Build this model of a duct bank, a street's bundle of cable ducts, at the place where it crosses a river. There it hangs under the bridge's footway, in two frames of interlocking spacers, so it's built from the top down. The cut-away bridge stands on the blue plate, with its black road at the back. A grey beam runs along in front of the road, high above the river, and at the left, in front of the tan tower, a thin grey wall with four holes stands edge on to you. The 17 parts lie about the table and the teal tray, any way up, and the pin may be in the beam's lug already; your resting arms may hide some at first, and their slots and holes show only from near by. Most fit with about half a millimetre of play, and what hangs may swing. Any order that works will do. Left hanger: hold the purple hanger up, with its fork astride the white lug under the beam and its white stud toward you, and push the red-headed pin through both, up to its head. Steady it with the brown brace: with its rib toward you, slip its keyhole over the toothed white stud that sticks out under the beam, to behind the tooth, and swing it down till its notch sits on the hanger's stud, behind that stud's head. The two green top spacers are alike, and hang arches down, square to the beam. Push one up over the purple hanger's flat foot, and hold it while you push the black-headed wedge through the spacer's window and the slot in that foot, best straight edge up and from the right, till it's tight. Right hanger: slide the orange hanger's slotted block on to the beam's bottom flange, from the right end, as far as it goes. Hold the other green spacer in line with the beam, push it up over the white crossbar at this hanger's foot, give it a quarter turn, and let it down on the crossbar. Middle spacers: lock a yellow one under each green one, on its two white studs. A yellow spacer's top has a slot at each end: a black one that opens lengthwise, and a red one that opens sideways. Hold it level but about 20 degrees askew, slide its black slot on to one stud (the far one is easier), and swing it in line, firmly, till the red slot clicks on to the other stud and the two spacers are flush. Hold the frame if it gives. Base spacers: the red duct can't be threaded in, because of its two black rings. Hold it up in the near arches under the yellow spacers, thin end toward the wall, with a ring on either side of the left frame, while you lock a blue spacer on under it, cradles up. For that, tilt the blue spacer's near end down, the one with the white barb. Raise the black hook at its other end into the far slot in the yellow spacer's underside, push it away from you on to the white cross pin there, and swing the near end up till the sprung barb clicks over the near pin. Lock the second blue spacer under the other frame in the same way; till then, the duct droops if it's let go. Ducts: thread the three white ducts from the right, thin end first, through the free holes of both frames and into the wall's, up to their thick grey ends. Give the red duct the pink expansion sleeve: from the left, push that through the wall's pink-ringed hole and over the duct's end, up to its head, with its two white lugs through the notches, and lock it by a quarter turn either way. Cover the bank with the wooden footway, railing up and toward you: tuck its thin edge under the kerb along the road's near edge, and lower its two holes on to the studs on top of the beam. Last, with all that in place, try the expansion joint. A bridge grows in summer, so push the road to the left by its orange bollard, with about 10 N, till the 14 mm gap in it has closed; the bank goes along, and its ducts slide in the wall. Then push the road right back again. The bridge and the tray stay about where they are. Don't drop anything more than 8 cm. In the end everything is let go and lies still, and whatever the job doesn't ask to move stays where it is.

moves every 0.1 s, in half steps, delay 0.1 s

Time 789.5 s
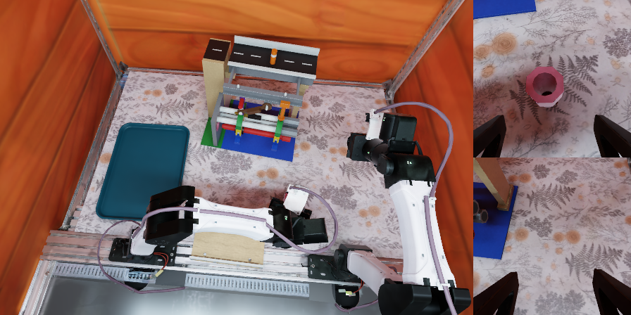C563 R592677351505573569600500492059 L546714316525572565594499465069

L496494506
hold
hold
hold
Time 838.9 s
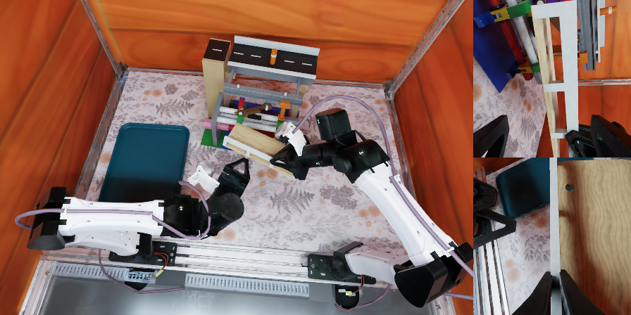C563 R528675334424562520540521589007 L509674330540526588526405516064

R495490506504498504493 L496474502503496490500
R496490506506500504493 L496480500501498492500
R496494506 L498488500
R498496504
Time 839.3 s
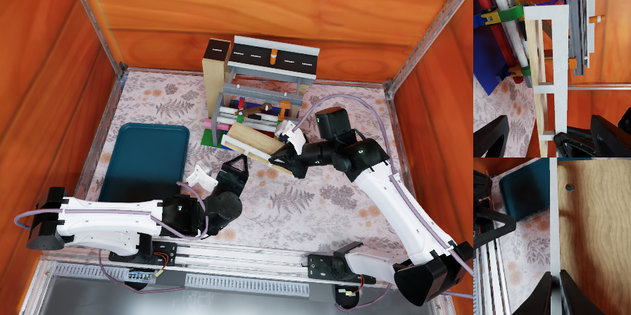C563 R527674335423560520539522589007 L508670330539522590520403515064

hold
L502504500
R502504498 L502504500
R502504498 L502504500
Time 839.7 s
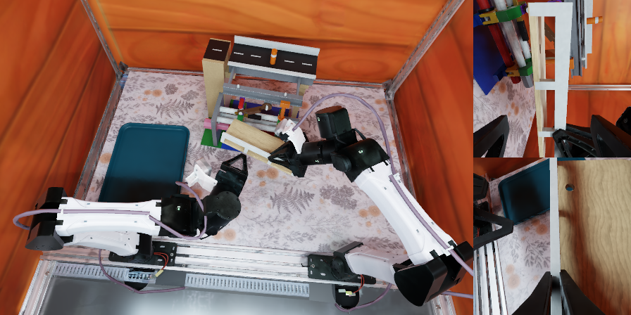C563 R526673335422559521539520590007 L508670331539521590519403515064

R502504498 L502504500
R502504498 L502504500
R502504498 L502504500
R502504498 L502504500
R502504498 L502504500
R502504498 L502504500
R502504498 L502504500
R502504498 L502504498
R502504498 L502504498
R502504498 L502504498
L502504500
L502504500
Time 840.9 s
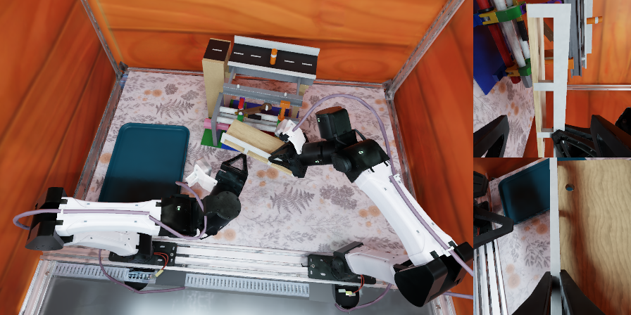C563 R527673335422559521539520590007 L508670330539521590519403515064

hold
hold
L502514504500504506500
L503524508499504508500
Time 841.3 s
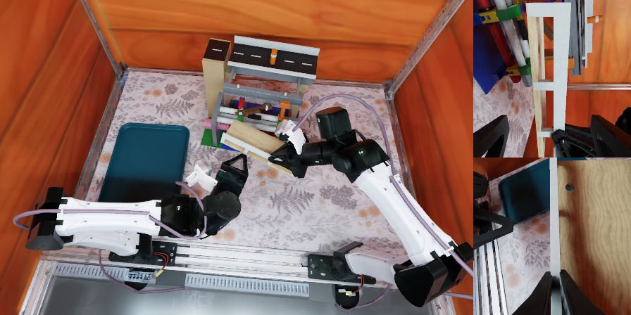C563 R527673335422559521539520590007 L508670330539522589519403515064

L503522516500504506500
L502518524500500504500
L502516522
L503516518
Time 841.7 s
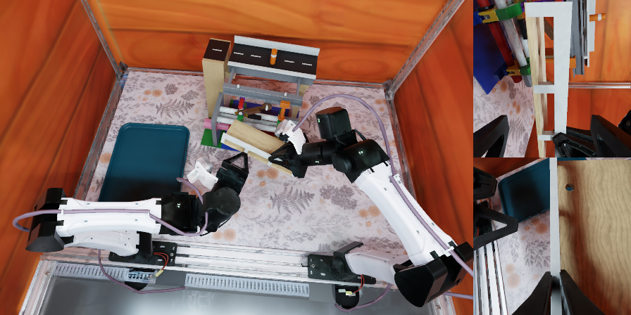C563 R527674335422560521540520590007 L508670332540523589521403516064

L503512518502498502500
L502508520
L501508518
L501502518504498498500
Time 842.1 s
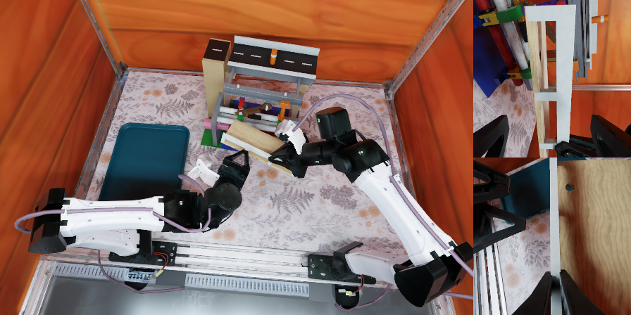C563 R527674335422560521540520590007 L509671334539524589521404516064

L501498518504496496500
L501500514504496496500
L501502510
L501502508
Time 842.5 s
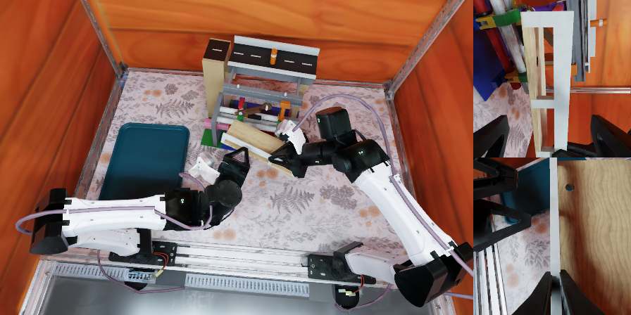C563 R527674335422560521540520590007 L509671336538523590520403516064

L500502506
L500504506
L498506506
L498508504
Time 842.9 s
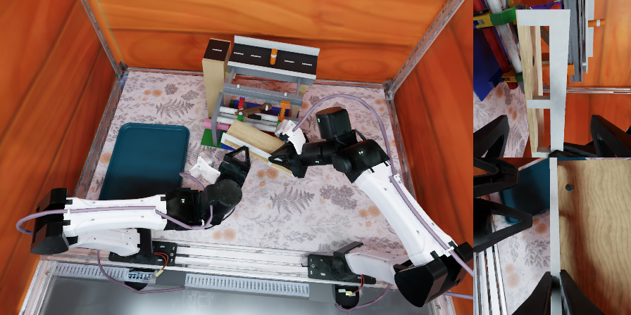C563 R527674335422560521540520590007 L509670337538521590519403515064

L498510502
L498508500
L498506500
L498502500
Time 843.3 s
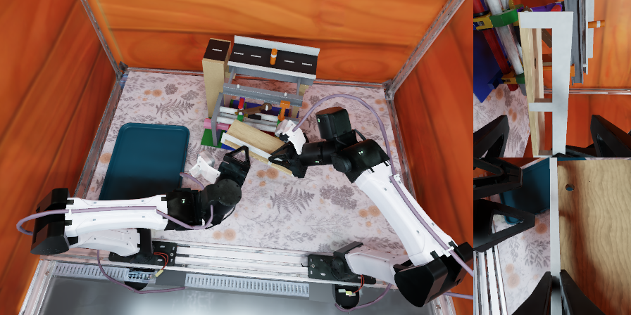C563 R527674335422560521540520590007 L509671337538521590519403515064

L500502500
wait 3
L500502504
L503502508
L505502512
L509494511500502498500
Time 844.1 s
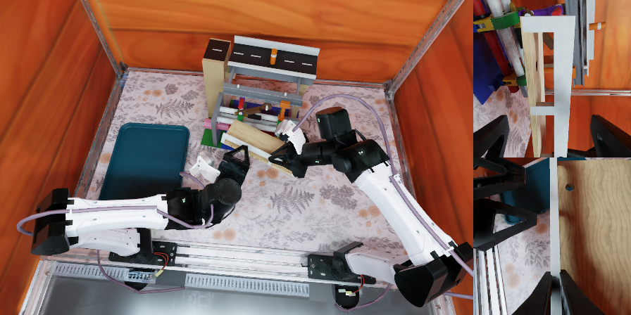C563 R527674335422560521540520590007 L509671338537521591519403515064

L513482513502502494500
L513484511502502494500
L513488511
L513490511502504496500
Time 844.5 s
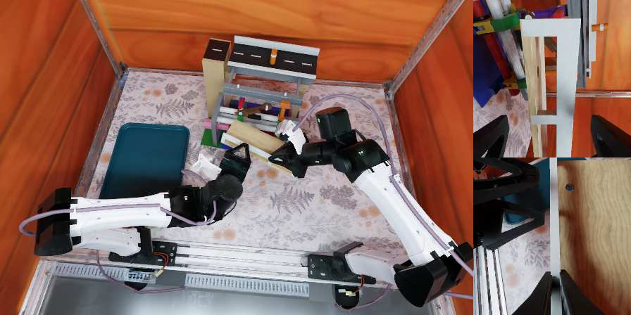C563 R527674335422560521540520590007 L509672340536522591520403515064

L511492513502502498500
L509496511
L509500507500502500500
L508496503
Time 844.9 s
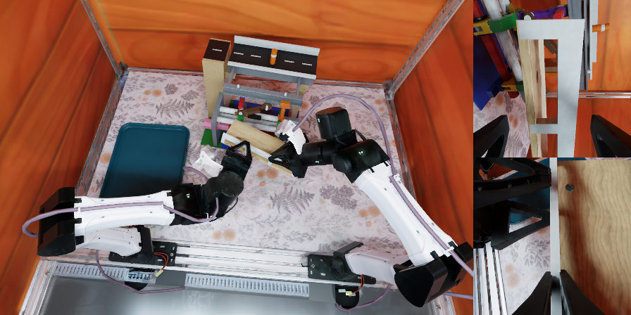C563 R527674335422560521540520590007 L510673342536521591520403515064

L506496500
L506494500
L504492500
L504492500
L504492500
L504492500
L504492500
L502492500
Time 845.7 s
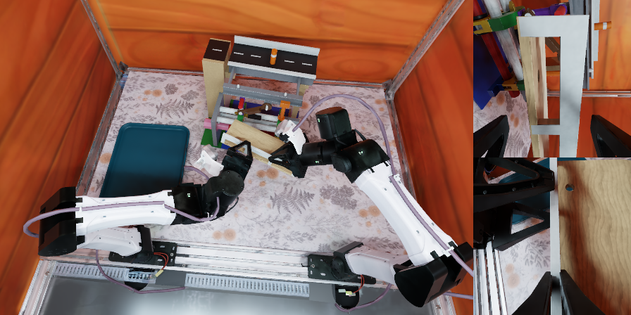C563 R527674335422560521540520590007 L511673342537522590520403515064

L502494500
L502494500
L502494500
L502494500
L502494500
L502494500
L500496500
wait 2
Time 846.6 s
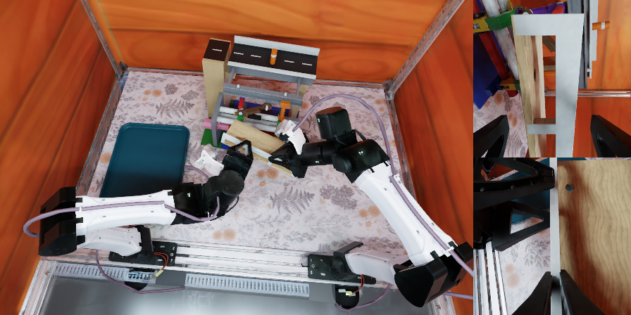C563 R527674335422560521540520590007 L511673342537521590520403515064

hold
L500498500500500500460
L500498500500500500460
L500500500500500500460
L500498500500500498465
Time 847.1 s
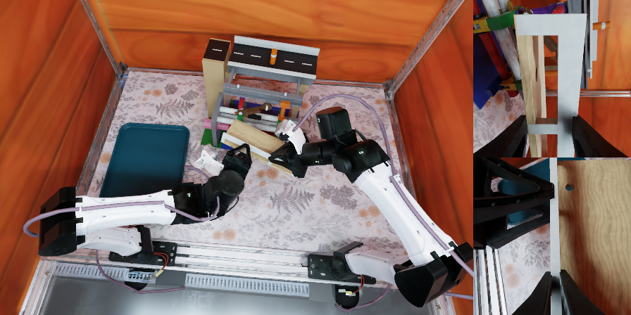C563 R527673335422559521540520590007 L511673342537522590520403515036

L500498500500500498465
L500498500500500498465
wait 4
R503490510506502500523
R506478520514506501523
R505478518514506501518
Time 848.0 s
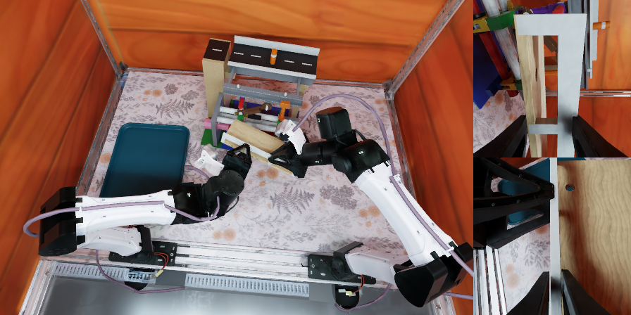C563 R527673335422559521540520590011 L511673342537522590520403515036

R505480518514506501500
R503486514510504501500
R503492514506504500500
R510494501500502498500
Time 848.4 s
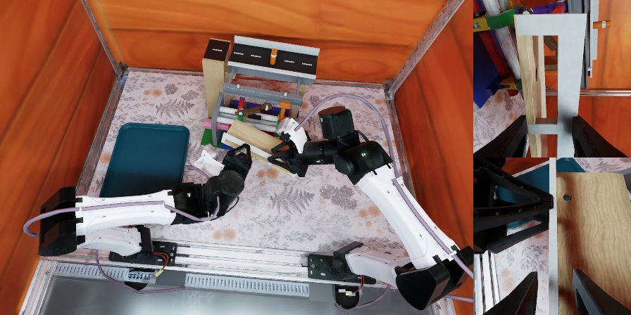C563 R527671336422557525540516590029 L511673342538522590520403515036

R517492491496498498500
R537478485
R550462478
R557448479500498502506
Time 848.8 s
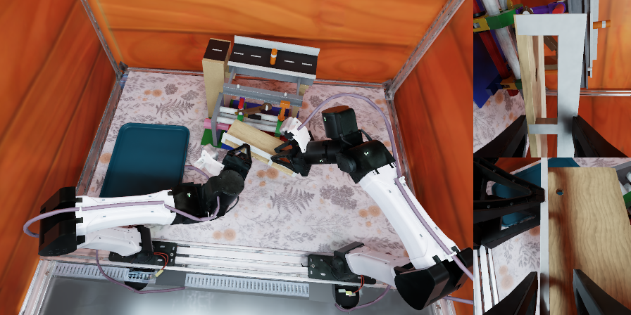C563 R530671337423559525542517589029 L511673342538522590520403515036

R559446483504500502506
R561452505510506505508
R562454527517510507505
R577456558519520509508 L498504500498500502490
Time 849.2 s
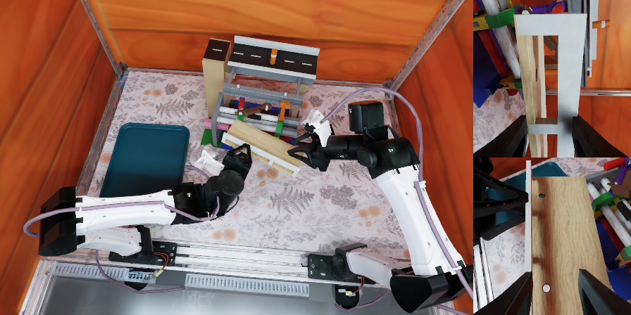C563 R541664339425556534548512587038 L511672342538522590520403515036

R591454579521526510506 L496506500496500504490
R600444594525532514500 L495478512498494500490
R603440604529534514500 L494450525500488498490
R603434606533534515500 L501408538501486490490
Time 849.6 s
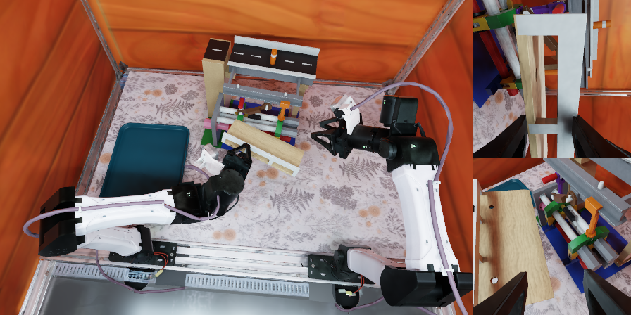C563 R558659351432550554565506576044 L511671343537522590519403515036

R603428608535534515500 L506390546499486488490
R592432599531532514500 L502404570497482490490
R584440590527530512500 L499426590498480496490
R558450568521522510500 L497466613496478502490
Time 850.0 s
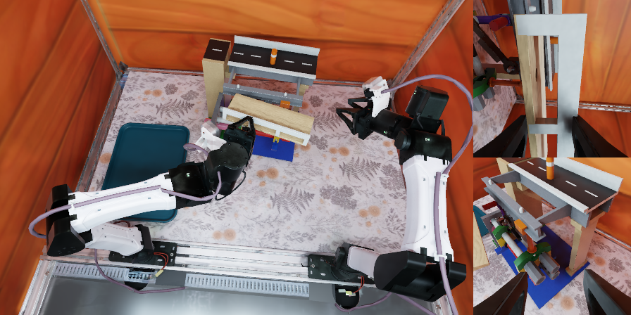C563 R575652365443538573579500561044 L512650352531515594505401514036

R542458551515516509500 L502492622495480506490
R523470532509508507500 L506508598495488506490
R514482523504504506500 L506512570495494506490
R509488517 L509510531496500506490
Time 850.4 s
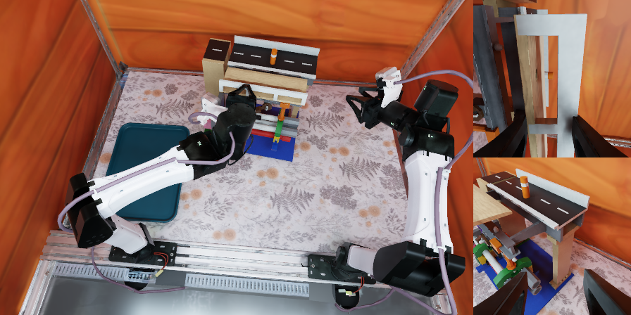C563 R580648371447531579583499556044 L511645370519515597502401515036

R507490513 L509506511496504504490
R507492513 L508506503498504504490
R507492513 L506508504498504506490
R507494513 L504508504498502506490
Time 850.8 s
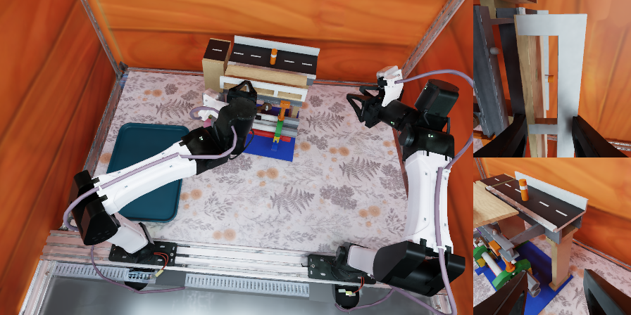C563 R581648371448530580583499555044 L511646373519516597502401516036

R507494513 L504508504498502506490
R507494511 L504508504
R504492506 L504506502
R500492502 L502504502
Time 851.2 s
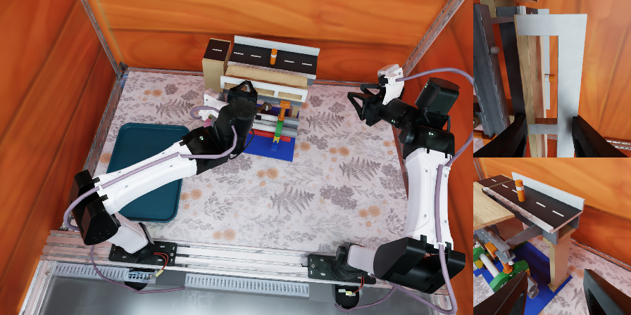C563 R582648373448530580584500554044 L511646374519516597503401516036

R498496500
hold
hold
hold
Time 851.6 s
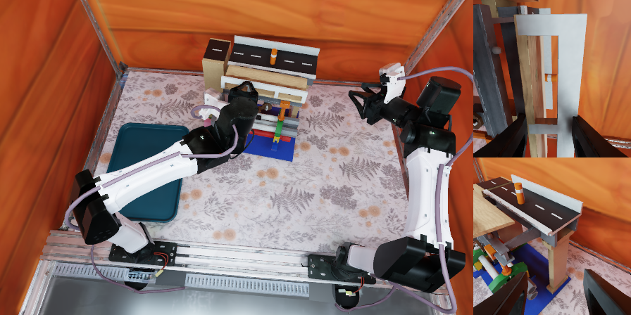C563 R582647373448530580584500554044 L512647374519517597505401516036

hold
L500516506498500500490
L499534514498498502490
L498544524
L500548528502500502490
